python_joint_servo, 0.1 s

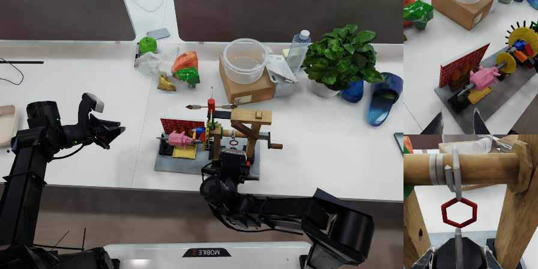R joints 59 99 38 28 66 31, 316 -84 113, 95 -19 -24, -20 -98 -1, 39. L joints 13 81 71 -46 54 35, 352 236 244, 49 -71 -51, -70 -66 26, 25. Camera -20 -14 863, 48 3 -88, -2 -100 -4
right.servo_j([1.033, 1.732, 0.665, 0.492, 1.160, 0.538])
right.gripper.move(0.039)
left.servo_j([0.228, 1.420, 1.240, -0.809, 0.945, 0.604])
left.gripper.move(0.025)

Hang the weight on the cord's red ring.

right.servo_j([0.996, 1.780, 0.669, 0.618, 1.156, 0.464])
right.gripper.move(0.000)
left.gripper.move(0.026)
